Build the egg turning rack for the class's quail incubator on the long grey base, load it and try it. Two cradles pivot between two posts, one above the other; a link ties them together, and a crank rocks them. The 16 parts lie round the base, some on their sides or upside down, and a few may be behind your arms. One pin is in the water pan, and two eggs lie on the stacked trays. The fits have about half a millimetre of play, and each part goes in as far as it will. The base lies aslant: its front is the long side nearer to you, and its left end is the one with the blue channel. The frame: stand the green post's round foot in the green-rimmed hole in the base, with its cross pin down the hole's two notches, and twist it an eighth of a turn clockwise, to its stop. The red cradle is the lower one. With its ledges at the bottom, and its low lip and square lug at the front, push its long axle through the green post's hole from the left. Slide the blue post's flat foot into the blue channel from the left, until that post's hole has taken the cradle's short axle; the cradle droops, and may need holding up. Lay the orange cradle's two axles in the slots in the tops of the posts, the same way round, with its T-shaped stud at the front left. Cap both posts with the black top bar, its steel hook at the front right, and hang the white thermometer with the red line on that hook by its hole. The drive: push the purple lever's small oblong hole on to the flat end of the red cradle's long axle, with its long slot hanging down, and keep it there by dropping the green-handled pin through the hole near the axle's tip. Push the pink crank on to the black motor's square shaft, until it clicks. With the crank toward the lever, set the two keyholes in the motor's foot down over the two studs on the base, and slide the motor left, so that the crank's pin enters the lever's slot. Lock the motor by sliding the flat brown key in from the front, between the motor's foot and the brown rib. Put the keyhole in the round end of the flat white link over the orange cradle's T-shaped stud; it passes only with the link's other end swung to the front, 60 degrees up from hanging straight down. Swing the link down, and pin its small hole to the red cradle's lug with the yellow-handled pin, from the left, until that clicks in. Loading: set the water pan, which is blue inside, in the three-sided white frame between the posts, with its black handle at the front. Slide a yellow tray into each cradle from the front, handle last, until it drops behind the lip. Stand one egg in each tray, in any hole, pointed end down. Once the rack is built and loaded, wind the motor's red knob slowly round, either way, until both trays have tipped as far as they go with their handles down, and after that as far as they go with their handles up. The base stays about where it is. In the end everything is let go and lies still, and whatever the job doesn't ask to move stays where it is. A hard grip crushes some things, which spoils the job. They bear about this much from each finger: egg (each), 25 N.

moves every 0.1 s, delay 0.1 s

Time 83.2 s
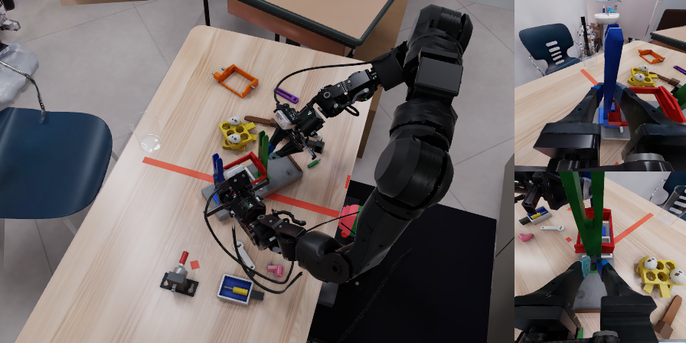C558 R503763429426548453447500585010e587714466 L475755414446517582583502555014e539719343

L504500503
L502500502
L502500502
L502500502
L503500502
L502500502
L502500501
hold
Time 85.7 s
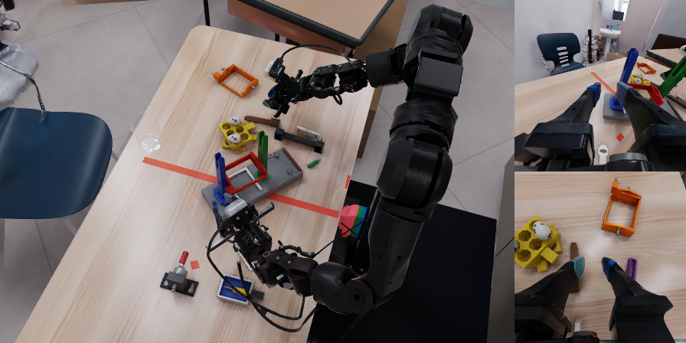C558 R502776488437570534545498589027e583716464 L476745391442506581581491558023e545713327

R488503533494517495500 L498501496
R491500522497509498500 L498501497
R497501509499503499500
R499501501
hold
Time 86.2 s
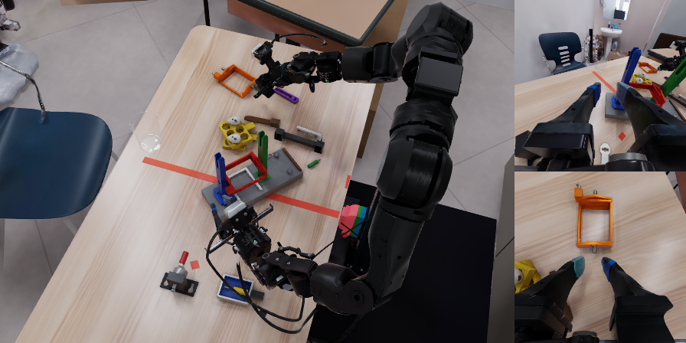C558 R497777500449575541563500578027e569715462 L476746390442507581580492559023e545713327

hold
R497503501501500502500
R496506502502500504500
R496507503503500504500
R495507504502501504500
R495506504
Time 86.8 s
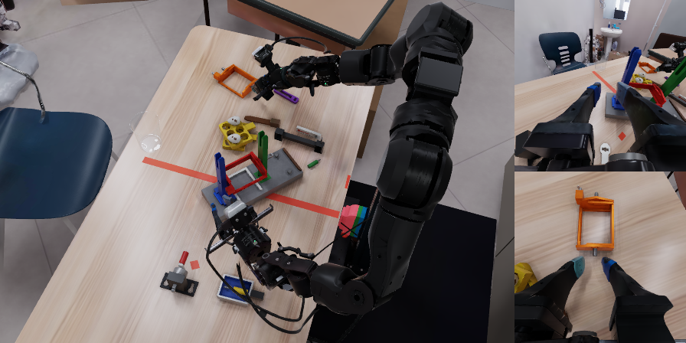C558 R496779501445571543562501578027e567716461 L476746390441507581580492559023e545713327

R495506504
R496505504
R496504503
R497504503
R497503502
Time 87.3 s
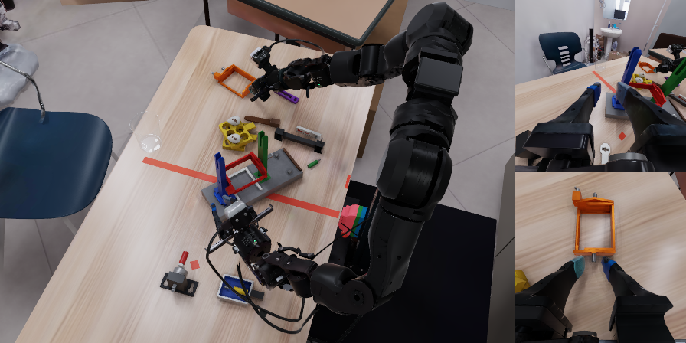C558 R493782503444570543563502578027e560714460 L476746390441507581580492559023e545713327

R497502501
R497502501
R498501501501499499472
R499500501501500499472
R499500500501500500486
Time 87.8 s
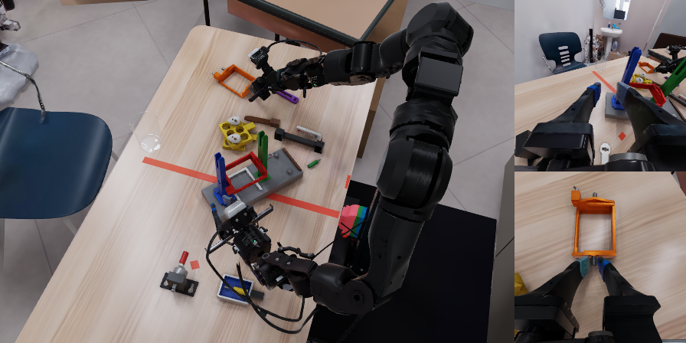C558 R493783503444571544563502578008e556712459 L476746390441507581580492559023e545713327

R499500500500500500493
R500500500500500500493
R499499500500500500493
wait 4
R501499501
R502497502
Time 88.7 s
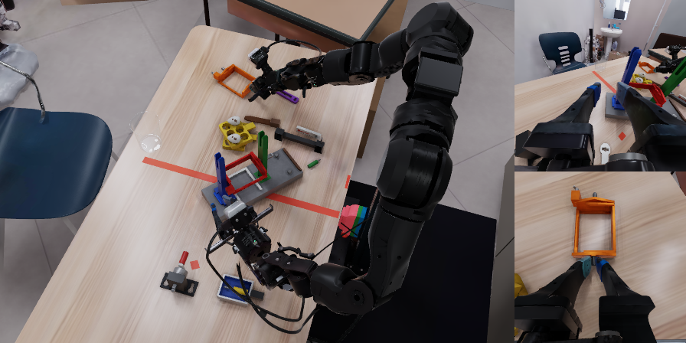C558 R492783503444571543563502578008e556712459 L476746390441507581580492559023e545713327

R502495502
R503493503
R502490502
R503487503
R519486501501499502493
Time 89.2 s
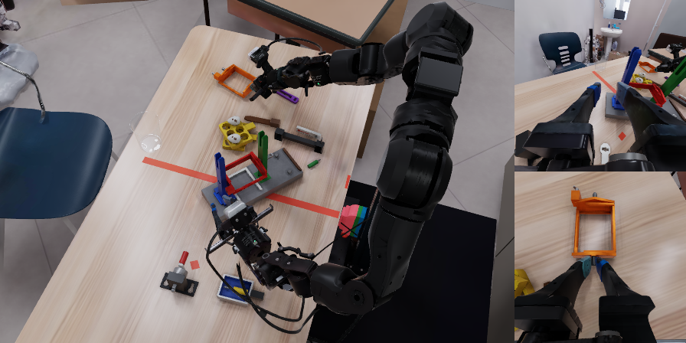C558 R493781502445572542562501579008e564714461 L476746390441507581580492559023e545713327

R534485497501496502493
R549489488502494501493
R553489481502493502493
R555493475501493502493
R557494475501494501493
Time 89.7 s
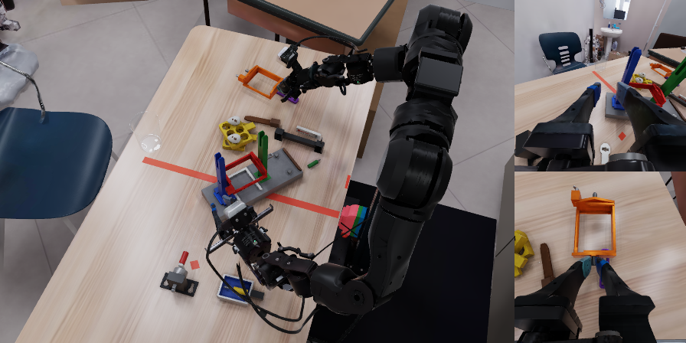C558 R515776496441571538555501583008e590714464 L476746390441507581580492559023e545713327

R557497473501495501493
R556499473501496501493
R552504472
R548507473501499500493e531485481
R531510480
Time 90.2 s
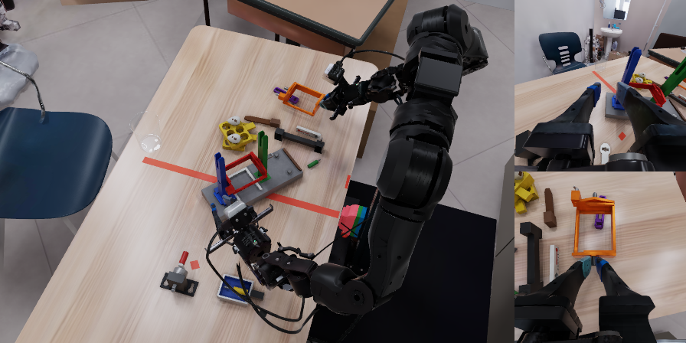C558 R545778481438570535549500587008e614705460 L476746390441507581580492559023e545713327

R519515485
R506513495
R503513500
R497505502
R499501502
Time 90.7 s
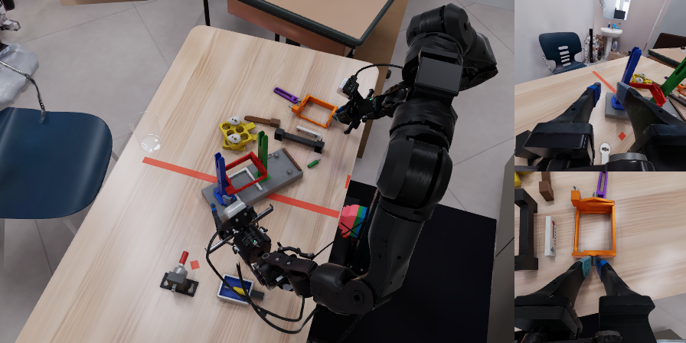C558 R549783478437570535549500587008e617706455 L476746390441507581580492559023e545713327

hold
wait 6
R501501500500500500514
R501500500500501500514
R507492497500501500510
R513483493
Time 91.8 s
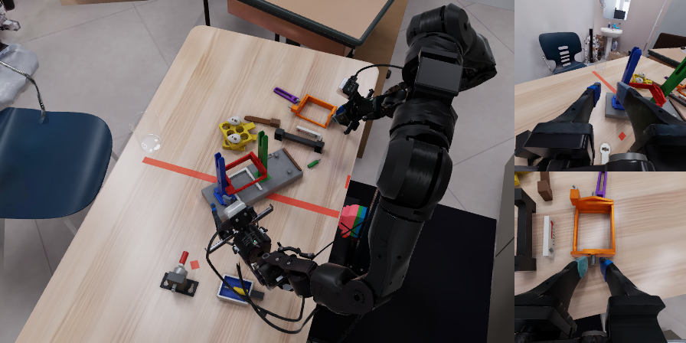C558 R550783477438570535549500587019e616706456 L476746390441507581580492559023e545713327

R497479509497498496500
R477478529494498492500
R460485543495498491506
R458499542493498488506
R471507529496499492500
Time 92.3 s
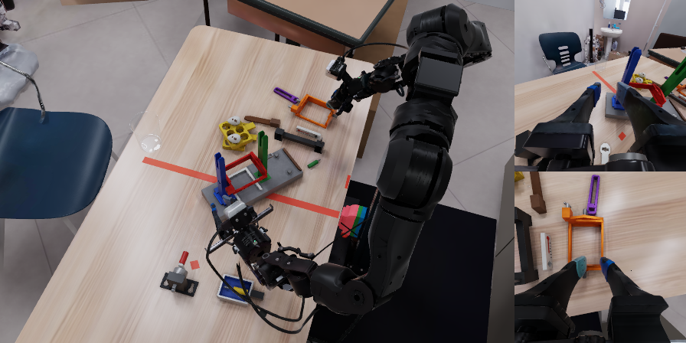C558 R544778487449582526548502588023e614702464 L476746390441507581580492559023e545713327

R483508517499500497500
R496509503498500497500
R497503500
R498499500
hold
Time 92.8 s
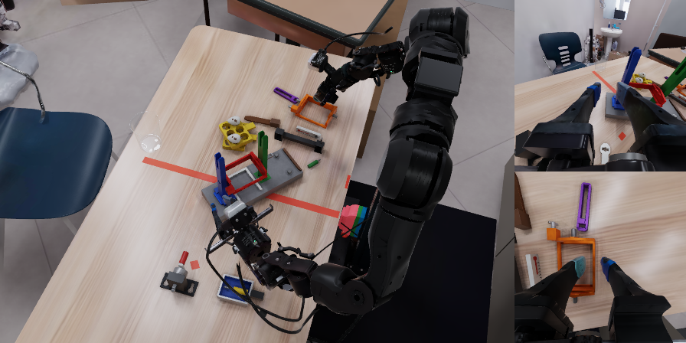C558 R539780493455586524548501588025e604706468 L476746390441507581580492559023e545713327

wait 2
R495507501
R491514503
R490516503
R491515505
R495509503500500500475
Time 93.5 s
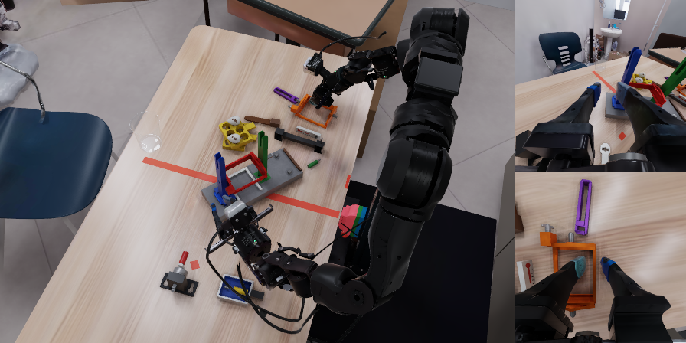C558 R535786494455586524548501588025e600709467 L476746390441507581580492559023e545713327

R498503501500501500475
R499500500500500500488
hold
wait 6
R499492501
R499485502
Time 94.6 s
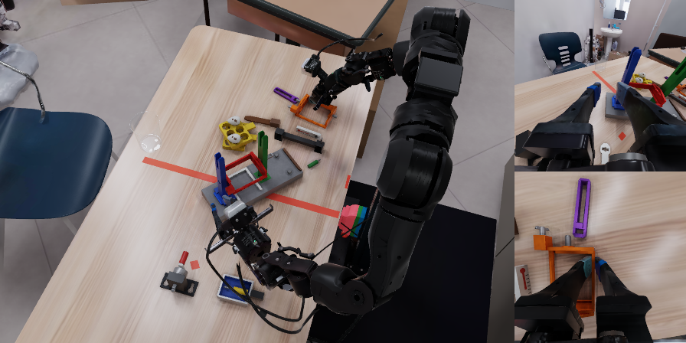C558 R535787494455586523548501588004e599710467 L476746390441507581580492559023e545713327

R491467495500497501497
R483452490501495501497
R471445479501490502497
R466447471501487502497
R463451466500484502497
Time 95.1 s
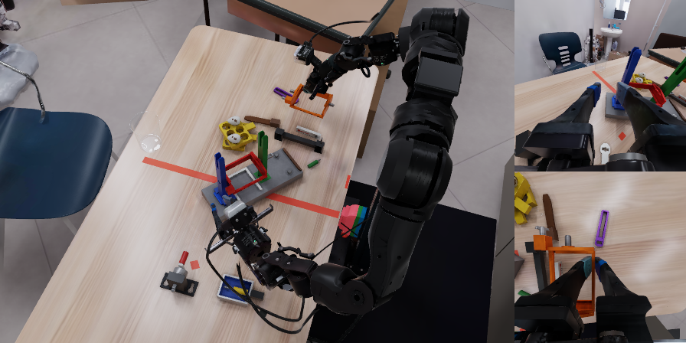C558 R528769489455587520540500592004e600705472 L476746390441507581580492559023e545713327

R460452464501483503497
R460456461501482502497
R459458458500481502497
R458461456500480503497
R459463455501479503497
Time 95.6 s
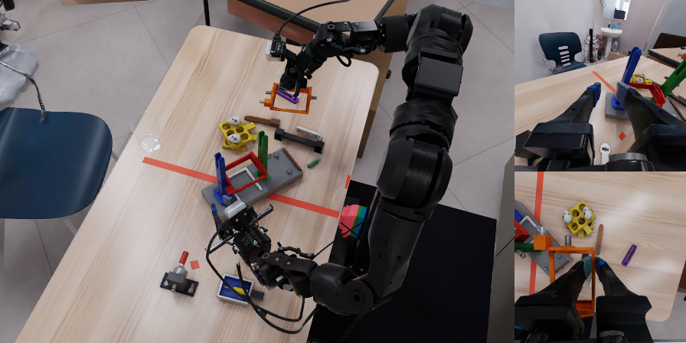C558 R509747470450587505511501599004e587705476 L476746390441507581580492559023e545713327

R459466453501479502497
R459468453500479502497
R461473452500479501497
R462475452500479501497
R463481449500479501497
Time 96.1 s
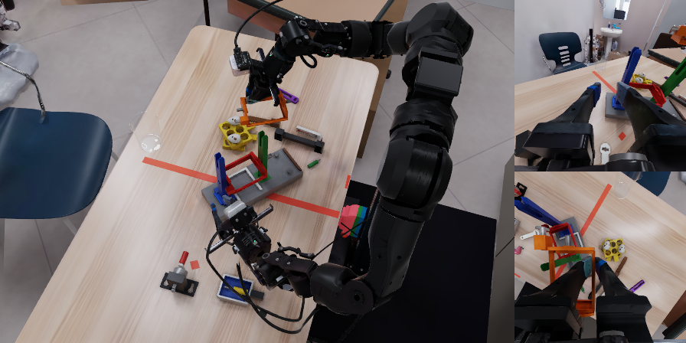C558 R488731443451586484469500595004e561706470 L476746390441507581580492559023e545713327

R465486449500479501497e455482481
R479500456500484500497e470486486
R488510468501490501497
R498518483501495499497
R501518493
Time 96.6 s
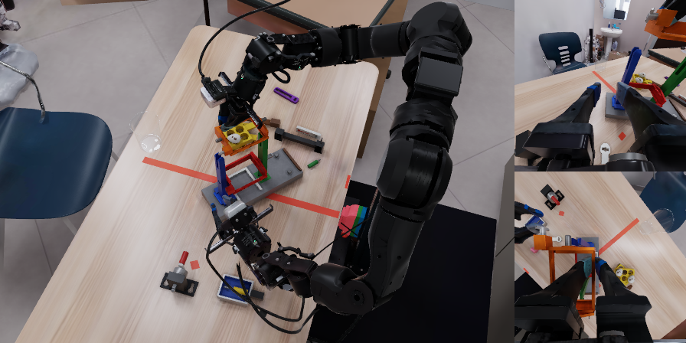C558 R478731423455585473446498584004e547702462 L476746390441507581580492559023e545713327

R502512499
R502506499
R501502499
hold
hold
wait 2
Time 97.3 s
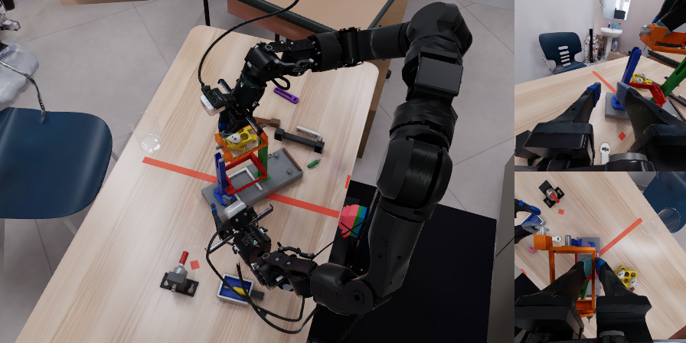C558 R478734423455585473447499585004e547703461 L476746390441507581580492559023e545713327

hold
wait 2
R500503500
R500506499499499499497
R500507500
R500507500
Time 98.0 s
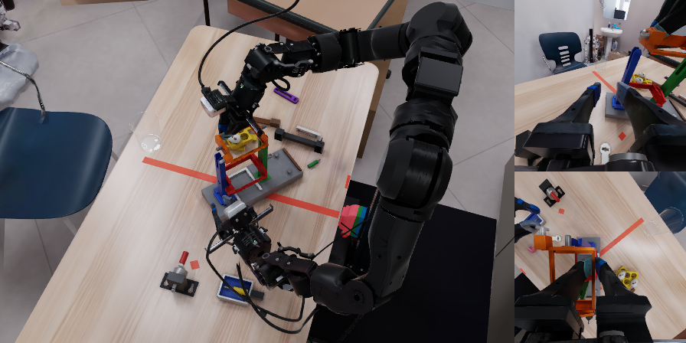C558 R478736423456586473446499584004e547704461 L476746390441507581580492559023e545713327

R500507500
R500507500
R500507500
R501508499
R501507498
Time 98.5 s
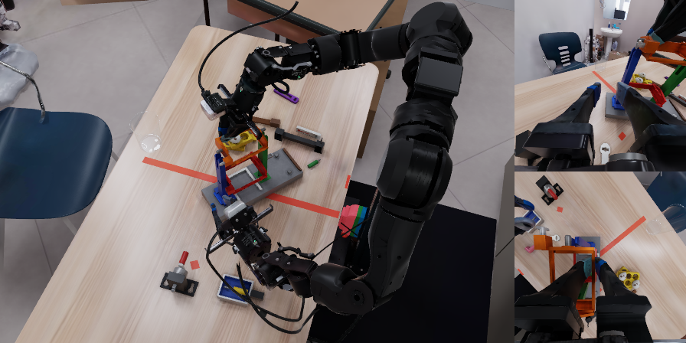C558 R478739423456585472446500584004e548705461 L476746390441507581580492559023e545713327

R501507499
R500507499
R500507499
R500507499
R500507499
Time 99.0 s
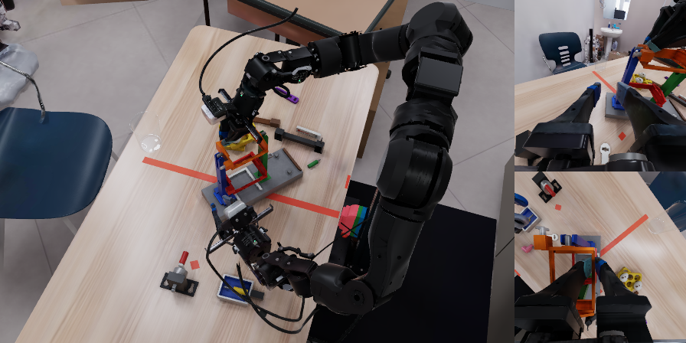C558 R478742423456585472446500584004e548705461 L476746390441507581580492559023e545713327

R501507499
R501507499
R500508499
R500508499
R500507499
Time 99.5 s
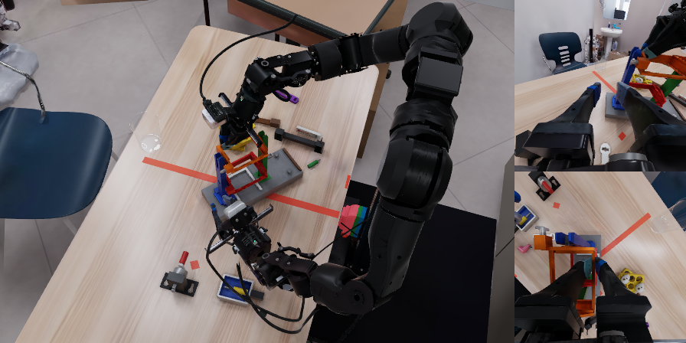C558 R478745423456585472446500584004e549706460 L476746390441507581580492559023e545713327

R500507499
R500507499
R501508500
R501508500
R501507499
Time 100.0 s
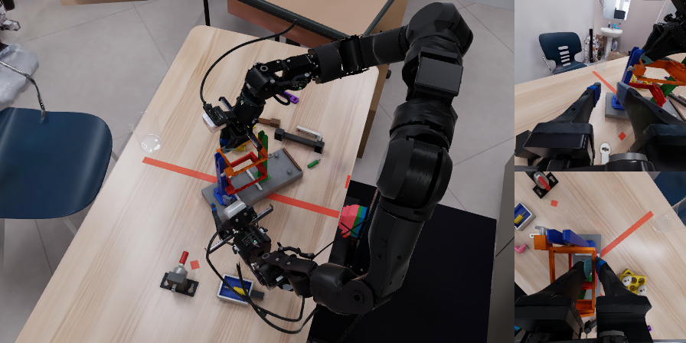C558 R478749423456585472446500584004e549707459 L476746390441507581580492559023e545713327

R500507499
R500507499
R500507499
R500504499
hold
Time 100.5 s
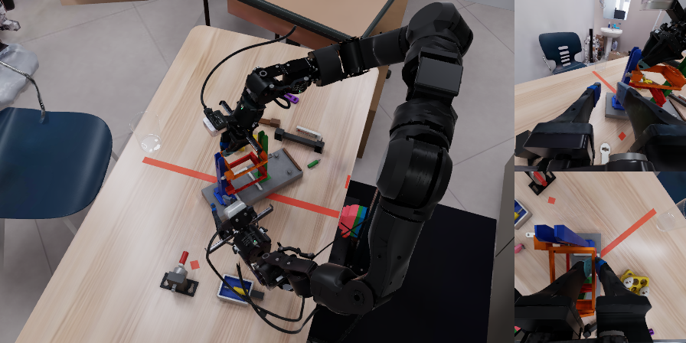C558 R478752423456585472446500584004e550708459 L476746390441507581580492559023e545713327

hold
hold
R501501500500500500514 L506500494501501501500
R500500500500500500510 L512501487502501502500
R505491504500500500506 L514503483501501502500
R510481508 L512503484501501501500
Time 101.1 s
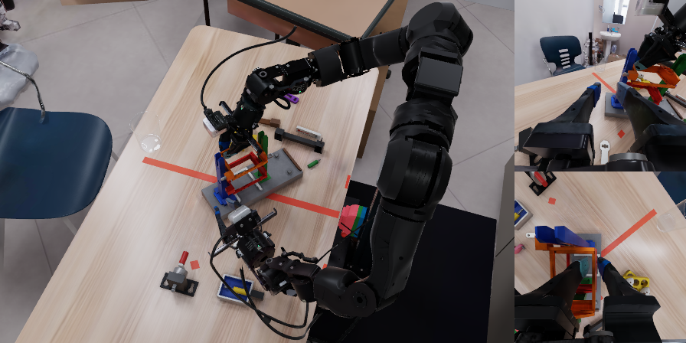C558 R478752423456586472446500584013e550708460 L479745387442503581581492558023e546712326

R514467519 L506501490
R516458529500502501500 L502502496
R530475538500507503505
R543494541500510504505
R555519539500516502507
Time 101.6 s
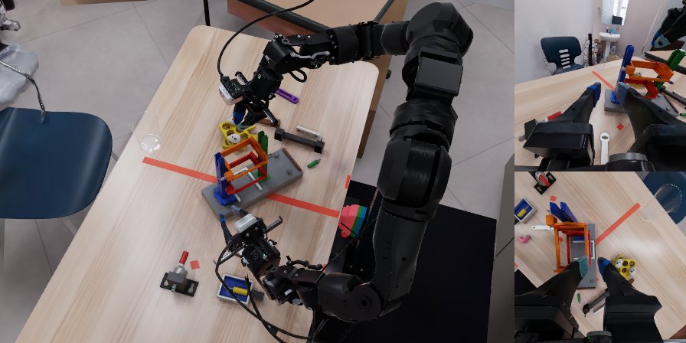C558 R492740438453585476453499588017e564705471 L481746384442502582581492558023e548711324

R554527533499521504500
R554534528500527504505 Le495496497
R553538525500532505500 Le495496497
R552544517498533505506
R551549515499534504500 L498498500
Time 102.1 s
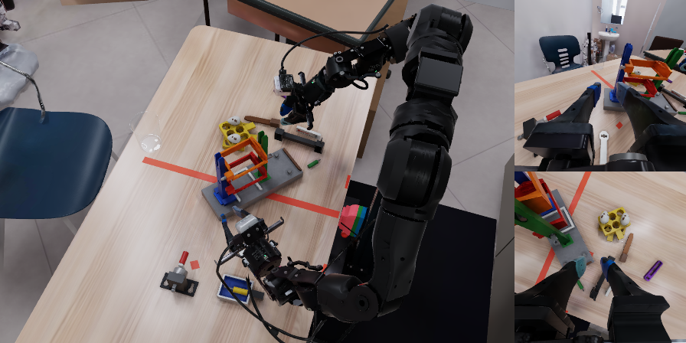C558 R514756452439579500497498600025e592705475 L481746384443503582582492557023e547710323

R543549509499528503500e537519459 L499499500
R537549504499521501500e530520454
R525537502499513500500
R517527500500506499500
R506512502
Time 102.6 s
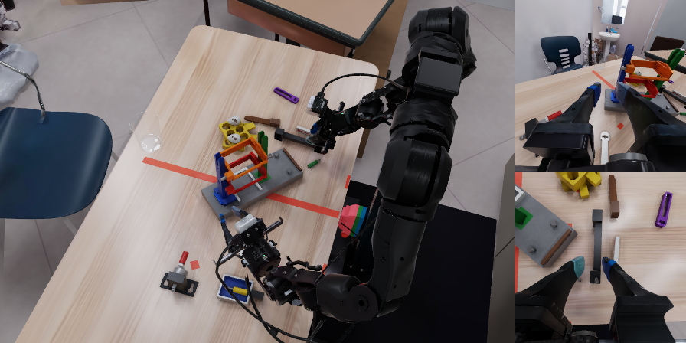C558 R531777455439576522534500594028e607711460 L481746383442503582581492558023e547710323

R503505501e503502493
Re502501496
hold
hold
hold
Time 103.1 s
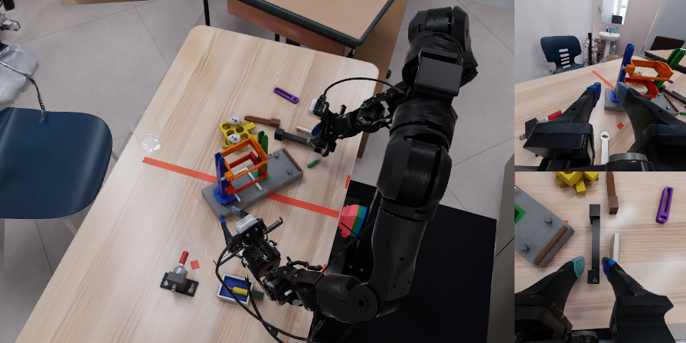C558 R532779455439575523535500593028e607712457 L481746383442503582581492558023e547710323

hold
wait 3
R495506503
R490512505499500499500
R486512505
R486511504
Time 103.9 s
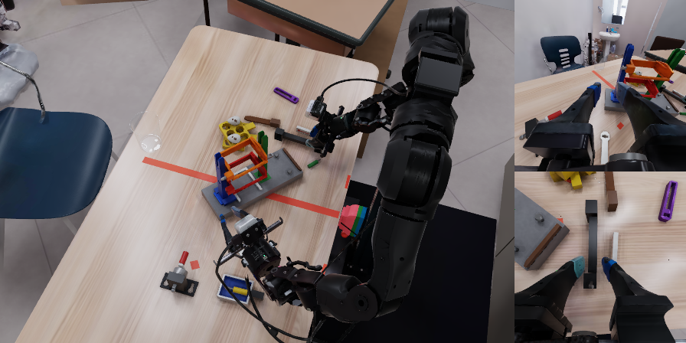C558 R530783457440576524536499593028e605714456 L481746383442503582581492558023e547710323

R491507502500500501472e494507491
R495502500500500501472e498504493
R498499500500501501486
R500500500500500500487
R499500500500500500487
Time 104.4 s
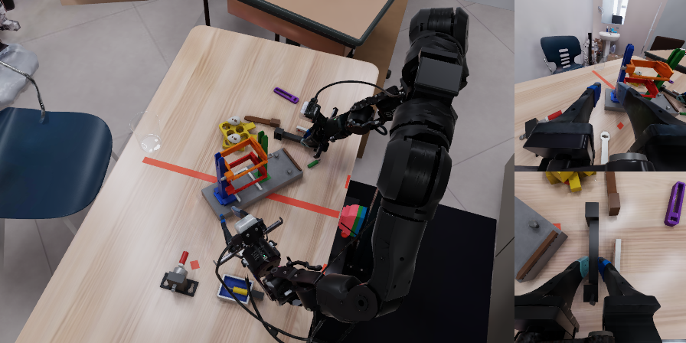C558 R528785457440576523536500593014e603715455 L481746383442503582581492558023e547710323

R498499500500500501487
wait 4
R500493501
R501486502
R498465501504498500490
R495447500508496500490
R487439492513493504490e507493505
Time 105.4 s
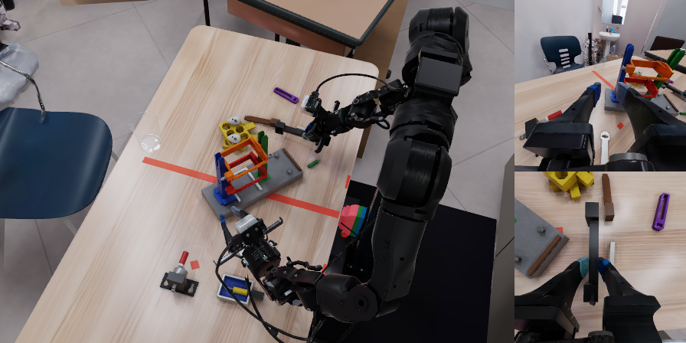C558 R528776459441576526535496593014e605714457 L481746383442503582581492558023e547710323

R486443485517491504490e502500498
R485451481517491503490
R483455480518489503490
R479455480522488504490e488513487
R479457480524488504490e490516476
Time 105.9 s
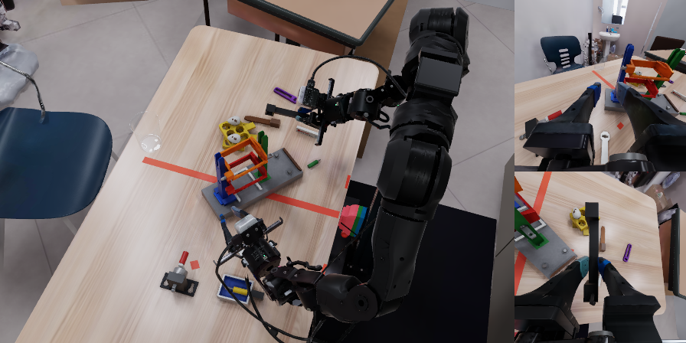C558 R520750453432562540520463591014e602714459 L481746383442503582581492558023e547710323

R478459474526487504490
R475459473531485504490
R473462471532484504490
R473468471532484504490
R473475471532484504490e479507489
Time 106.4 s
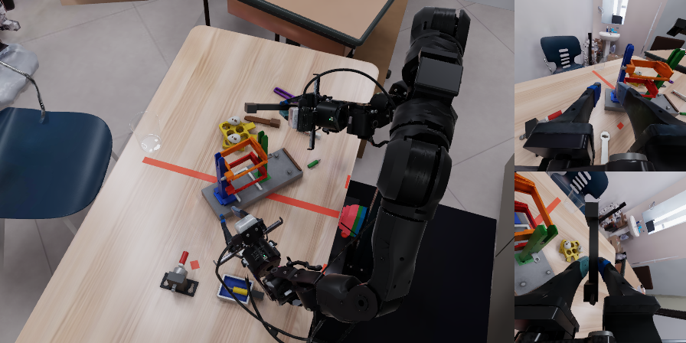C558 R508729441417532546503420560014e593721450 L481746383442503582581492558023e547710323

R473480472532485503490e479505493
R472493470532486503490
R468500467533485504490
R475515473522489502490
R483523482511494501490
